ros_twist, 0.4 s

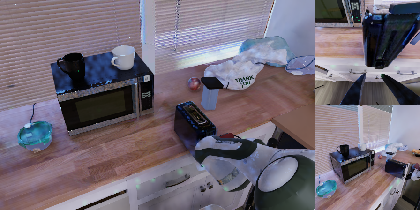R 316 -293 31, 61 2 -79, 1 -100 -1, 49. Camera -191 181 848, 71 -34 -62, -43 -90 0

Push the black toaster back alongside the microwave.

twist: {linear: {x: 0.000, y: 0.001, z: -0.001}, angular: {x: 0.00, y: -0.01, z: 0.01}}
gripper: {position: 0.049}
